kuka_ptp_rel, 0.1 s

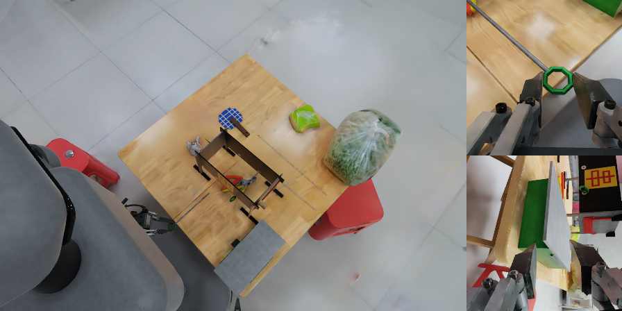R joints -47 28 -94 78 -27 -23 84, 115 -256 60, 70 67 -26, 19 18 97, 35. L joints 120 -44 -5 -117 1 -6 -6, 110 86 76, 57 -55 -62, -69 -72 0, 29. Camera 171 -177 1111, 26 28 -93, 73 -68 0

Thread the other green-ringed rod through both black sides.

R: GRIP(35.8)
L: PTP_REL {A1 -0.40, A2 0.17, A3 -0.96, A4 -1.21, A5 -1.73, A6 1.52, A7 0.35}
L: GRIP(0.0)
